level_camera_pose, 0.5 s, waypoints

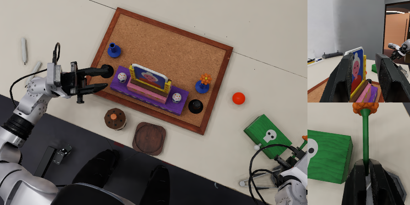R 380 791 18, 43 72 54, 78 1 -63, 7. L -117 631 202, 95 -32 6, 5 -2 -100, 27. Camera 849, 0 97 22, 100 0 0
R595698255543572554578501437007 L471658300595468506505498400027

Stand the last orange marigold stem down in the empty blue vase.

R575680265539545580591493460005 L476650298578437505506500400026
